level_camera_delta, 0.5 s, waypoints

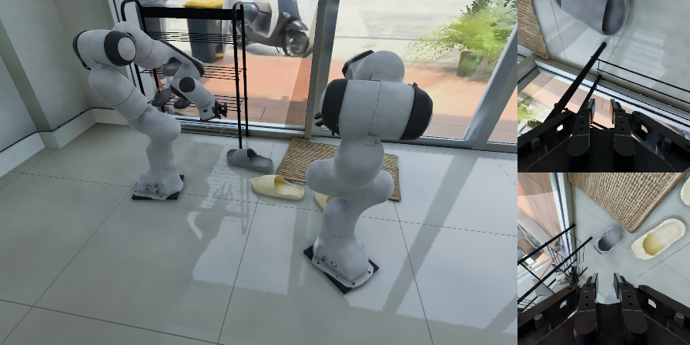R 249 540 1100, -66 63 40, 7 58 -81, 24. L -189 661 1395, 32 71 62, -93 36 7, 24. Camera 894, 0 59 81, 100 0 0

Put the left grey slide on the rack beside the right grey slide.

R500500500500500500501 L584560462505467499500
